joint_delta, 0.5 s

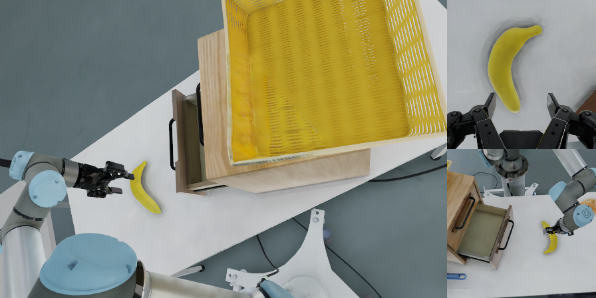R joints 154 -121 -81 -85 84 26, 409 468 101, -3 -31 -95, 64 -74 22, 73. Camera 350 -251 887, 20 43 -88, 9 -90 -42

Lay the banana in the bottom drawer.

R503505450588548442501
